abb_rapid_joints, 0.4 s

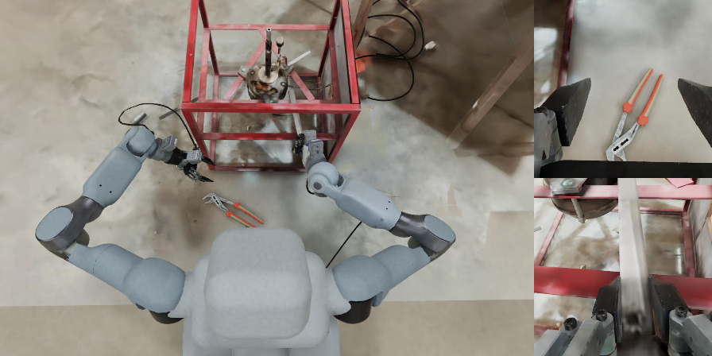R joints -22 35 -32 118 89 -24 53, 558 -158 393, 77 13 -62, 15 -99 -2, 23. L joints 1 -27 48 -84 -38 6 72, 424 184 353, -14 -70 -70, -99 5 14, 69. Camera 29 -9 1514, 31 -1 -95, -1 -100 1
T_ROB_R: MoveAbsJ [-21.6,35.2,-31.5,117.7,89.5,-23.6,52.9], vmax, fine, tool0;
T_ROB_R: g_MoveTo 23.1;
T_ROB_L: MoveAbsJ [1.4,-27.0,47.7,-83.6,-38.2,6.2,71.9], vmax, fine, tool0;
T_ROB_L: g_MoveTo 69.1;

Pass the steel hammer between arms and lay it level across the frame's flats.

T_ROB_R: MoveAbsJ [-20.0,36.7,-34.0,115.6,89.2,-22.5,54.6], vmax, fine, tool0;
T_ROB_R: g_MoveTo 0.0;
T_ROB_L: g_MoveTo 69.7;
